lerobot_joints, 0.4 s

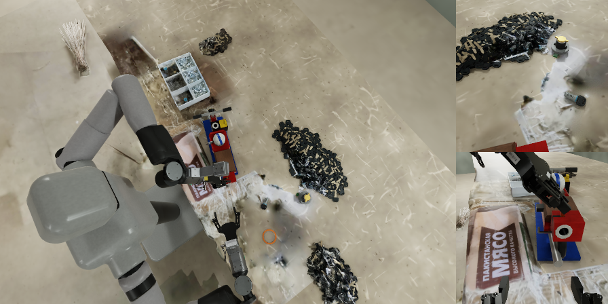R joints -26 47 31 -112 40 15 76, 324 -217 115, 32 91 -25, 94 -33 -2, 70. L joints -104 17 94 -115 -144 11 69, 406 -105 158, 61 -34 -72, -49 -87 0, 25. Camera 336 -203 1046, 15 20 -97, 83 -56 1
{"right_j1.pos": -25.5, "right_j2.pos": 46.8, "right_j3.pos": 30.7, "right_j4.pos": -112.1, "right_j5.pos": 40.2, "right_j6.pos": 15.4, "right_j7.pos": 75.6, "right_grip.pos": 100, "left_j1.pos": -104.2, "left_j2.pos": 16.6, "left_j3.pos": 94.1, "left_j4.pos": -115.2, "left_j5.pos": -144.4, "left_j6.pos": 11.4, "left_j7.pos": 69.2, "left_grip.pos": 36}

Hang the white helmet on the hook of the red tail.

{"right_j1.pos": -25.5, "right_j2.pos": 46.8, "right_j3.pos": 30.7, "right_j4.pos": -112.1, "right_j5.pos": 40.2, "right_j6.pos": 15.4, "right_j7.pos": 75.6, "right_grip.pos": 100, "left_j1.pos": -106.7, "left_j2.pos": 25.4, "left_j3.pos": 91.1, "left_j4.pos": -122.5, "left_j5.pos": -146.0, "left_j6.pos": 15.1, "left_j7.pos": 68.0, "left_grip.pos": 37}
